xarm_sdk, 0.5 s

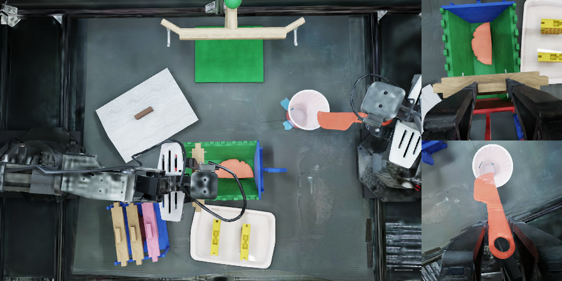R 86 -294 278, 19 26 -95, 93 -36 8, 21. L -30 49 176, 0 -49 -87, -100 1 0, 33. Camera 5 0 900, 7 2 -100, -1 -100 -2
right.set_servo_cartesian([86.0, -294.1, 278.5, 174.9, -17.9, 70.4])
right.set_gripper_position(286)
left.set_servo_cartesian([-29.8, 48.6, 175.6, -180.0, -29.3, -90.5])
left.set_gripper_position(449)

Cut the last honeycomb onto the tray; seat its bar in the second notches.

right.set_servo_cartesian([108.9, -289.8, 279.5, 177.2, -16.4, 68.7])
right.set_gripper_position(0)
left.set_servo_cartesian([-21.3, 59.2, 160.7, -180.0, -27.5, -90.4])
left.set_gripper_position(0)
